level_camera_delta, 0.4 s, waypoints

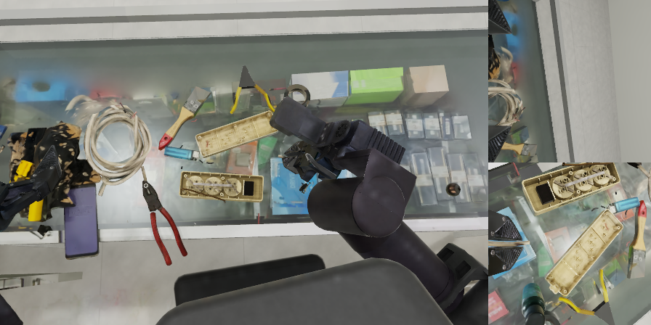R 93 797 192, -32 93 16, 45 1 89, 6. L -349 631 181, 9 56 82, 99 3 -14, 103. Camera 867, 0 97 22, 100 0 0

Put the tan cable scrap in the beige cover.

R442498543500457497494
